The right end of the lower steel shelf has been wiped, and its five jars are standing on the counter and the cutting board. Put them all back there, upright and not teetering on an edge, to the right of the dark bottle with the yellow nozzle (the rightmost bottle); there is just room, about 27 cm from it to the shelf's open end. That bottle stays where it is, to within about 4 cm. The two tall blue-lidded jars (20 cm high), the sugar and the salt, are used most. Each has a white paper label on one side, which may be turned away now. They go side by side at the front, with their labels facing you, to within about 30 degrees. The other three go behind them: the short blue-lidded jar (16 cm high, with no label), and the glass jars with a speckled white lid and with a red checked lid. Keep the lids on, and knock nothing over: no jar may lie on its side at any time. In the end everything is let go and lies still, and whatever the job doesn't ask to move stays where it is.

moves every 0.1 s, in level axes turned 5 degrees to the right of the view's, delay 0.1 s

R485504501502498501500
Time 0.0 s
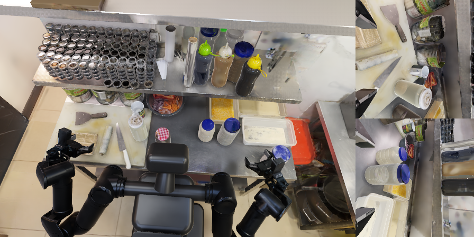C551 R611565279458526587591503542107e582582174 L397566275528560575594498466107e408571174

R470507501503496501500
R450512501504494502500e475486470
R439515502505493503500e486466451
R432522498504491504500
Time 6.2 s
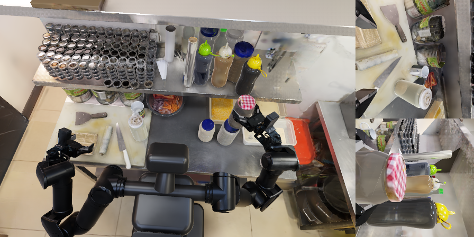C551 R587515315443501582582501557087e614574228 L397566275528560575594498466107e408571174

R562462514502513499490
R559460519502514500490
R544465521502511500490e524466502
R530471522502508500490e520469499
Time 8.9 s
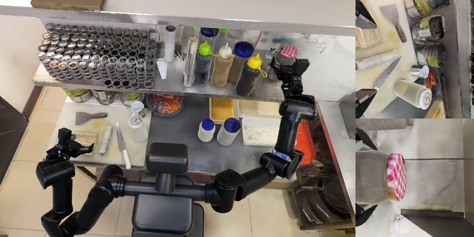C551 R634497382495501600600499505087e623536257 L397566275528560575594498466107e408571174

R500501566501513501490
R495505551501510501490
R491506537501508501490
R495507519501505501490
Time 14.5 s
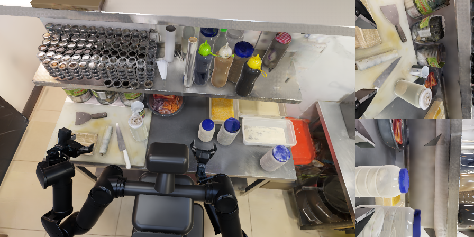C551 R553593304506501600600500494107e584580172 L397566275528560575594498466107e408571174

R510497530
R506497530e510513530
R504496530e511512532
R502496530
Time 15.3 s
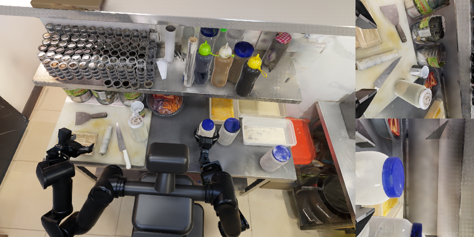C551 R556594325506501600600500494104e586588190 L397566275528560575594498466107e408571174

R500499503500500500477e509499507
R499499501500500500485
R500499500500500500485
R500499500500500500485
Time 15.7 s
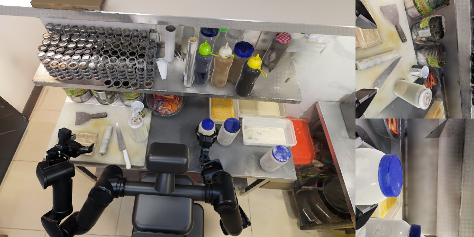C551 R556593326506500600600500494093e588588193 L397566275528560575594498466107e408571174

hold
R499486500
R498472499501499500490
R492450497502494501490
R487438495502490501490
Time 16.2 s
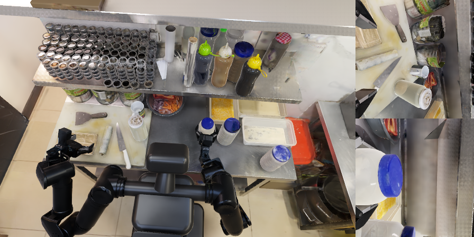C551 R555588326504503600600500496093e590588193 L397566275528560575594498466107e408571174

R488425495503483500490
R492420497504479500490
R506414499505476499490e531490525
R514416500505473499490e531488533
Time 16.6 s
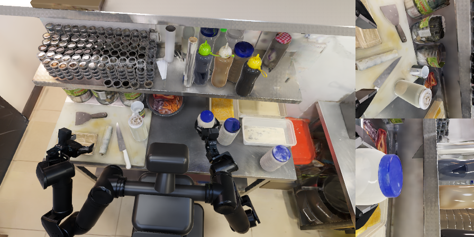C551 R549564324477504597597502523093e600584198 L397566275528560575594498466107e408571174

R533418502506480499490
R544423503506486499490
R555436503505493499490
R565446503504498499490
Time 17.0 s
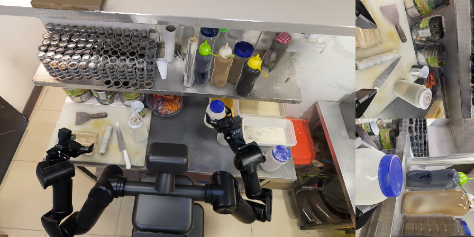C551 R559537323448502585585502552093e612578210 L397566275528560575594498466107e408571174

R568455501
R570459501502503499490
R570461502502505499490
R568461503502505500490
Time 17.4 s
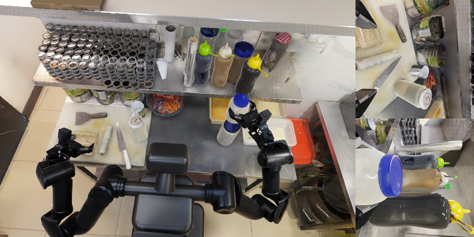C551 R585521323447501585585501553093e622568214 L397566275528560575594498466107e408571174

R565458505501505500490
R562455507501505500490
R548457507502504500490
R536463507502503500490
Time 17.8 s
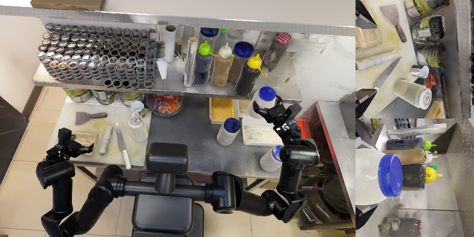C551 R609507326452501588588501548093e630557217 L397566275528560575594498466107e408571174

R518478503
R507489500
R501496499
R501496499
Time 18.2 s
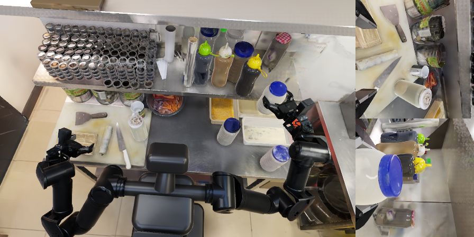C551 R616500327454501589589501546093e633551218 L397566275528560575594498466107e408571174

R501496499
R501496499
R501496500
R500497500
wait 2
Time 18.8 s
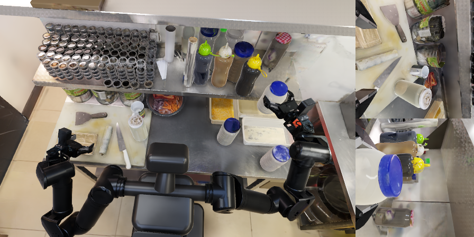C551 R616500327454500589589500546093e633550219 L397566275528560575594498466107e408571174

hold
R509499513
R518498526
R520499546499502500490
R516498559499503500490
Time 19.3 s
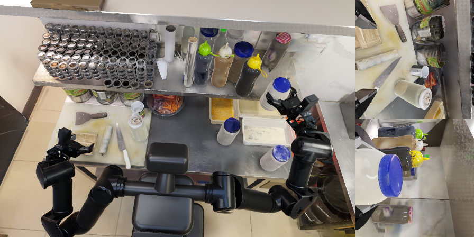C551 R620498334454499589589500546093e635546221 L397566275528560575594498466107e408571174

R508499565499504499490
R504500541499504499490
R499500529
R501497529500502499490
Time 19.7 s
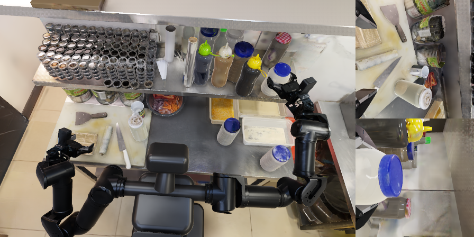C551 R623498355457500591591501543093e637532229 L397566275528560575594498466107e408571174

R500499546499505499490e485503547
R493492560501506500490e472516568
R473491565503505502490
R464494560503505502490
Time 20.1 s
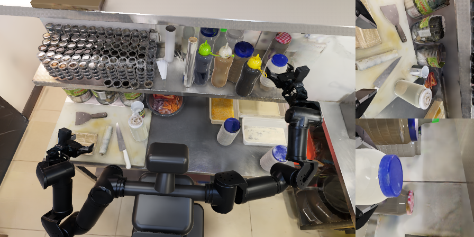C551 R623502374465503594594499535093e632532244 L397566275528560575594498466107e408571174

R472502543502505501490
R478508530501503501490
R489511515
R494514507
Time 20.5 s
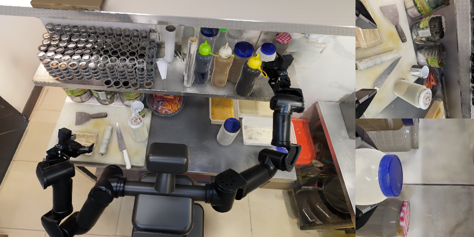C551 R613503390471500596596500529093e622534259 L397566275528560575594498466107e408571174

R499511502499501500515
R500508501499501500515
R499504500499500500512
R497505500
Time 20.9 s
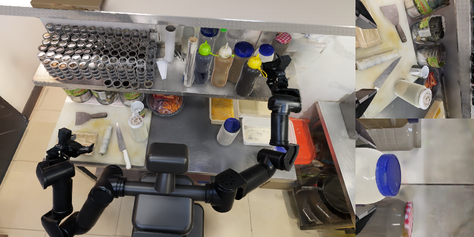C551 R613505391472499596596500528105e621535260 L397566275528560575594498466107e408571174

R497505500
R498504500
R498504500
R498504501
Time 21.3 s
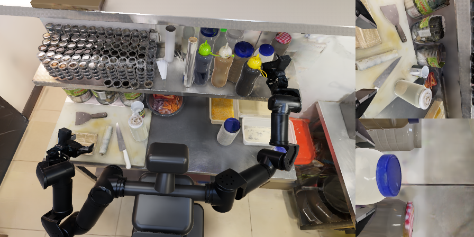C551 R613505391472500596596500528107e621535260 L397566275528560575594498466107e408571174

R499503501
R499502500
hold
hold
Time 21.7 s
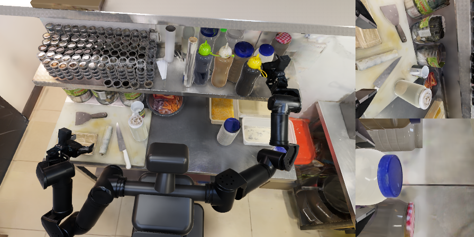C551 R613506391472500596596500528107e622536259 L397566275528560575594498466107e408571174

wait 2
R504499487
R508498473
R516501464500499499500
R518505462500496499500
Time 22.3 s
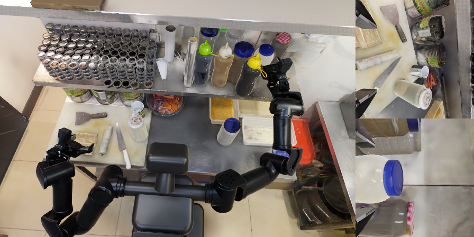C551 R614505384471500596596501529107e626536253 L397566275528560575594498466107e408571174

R520515454500489499500
R520523447500484499500
R510529445498486498500e519497446
R501524465497493498500e510501466
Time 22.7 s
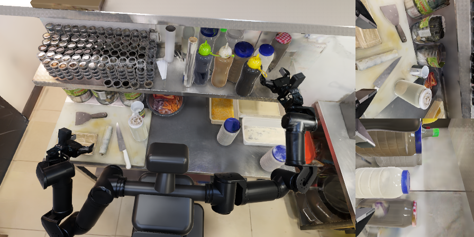C551 R619508365454497589589500546107e634535236 L397566275528560575594498466107e408571174

R490523464498492499500
R491516471499494500500
R479520466498495499500
R463521456499494500500
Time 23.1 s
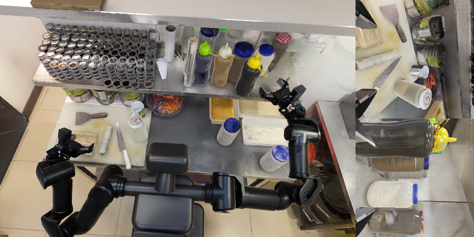C551 R616514351446499584584499554107e637538223 L397566275528560575594498466107e408571174

R452521452499494500500
R450521455499495500500
R445521461500495500500
R443523466500495501500
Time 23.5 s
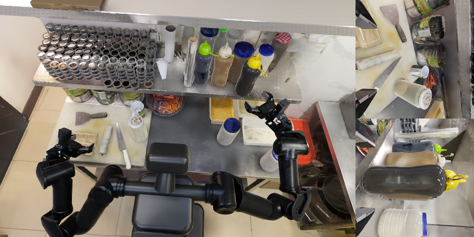C551 R597521334440500580580500560107e632552213 L397566275528560575594498466107e408571174

R440526471500493501500
R440527475500493500500
R438530480500492500500
R436529482500491500500
